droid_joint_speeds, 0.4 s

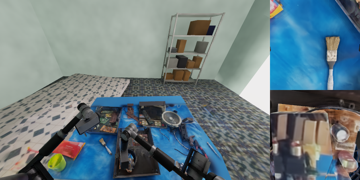R joints 139 -107 -144 -60 35 97 -45, 423 90 46, -2 11 -99, 98 21 0, 77. L joints -114 -78 126 -106 -16 117 -85, 575 354 149, 10 10 -99, 72 -69 0, 81. Torso joints 466. Base. Camera 138 1 820, 85 1 -53, 2 -100 0

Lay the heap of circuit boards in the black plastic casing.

[0.13, 0.07, 0.03, -0.33, 0.17, 0.34, 0.15, 0.07, 0.00, 0.00, 0.00, 0.00, 0.00, 0.00, 0.00, 0.00, 0.000, 0.000, 0.000, 0.000]
